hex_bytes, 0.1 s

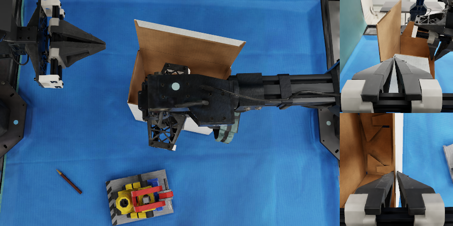R 20 599 126, 13 99 8, -19 10 -98, 3. L -118 507 231, 100 9 4, 4 1 -100, 0. Camera 789, 2 98 20, 100 -2 0

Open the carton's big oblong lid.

7F88048117FC813802FFF800800800800800800FFF
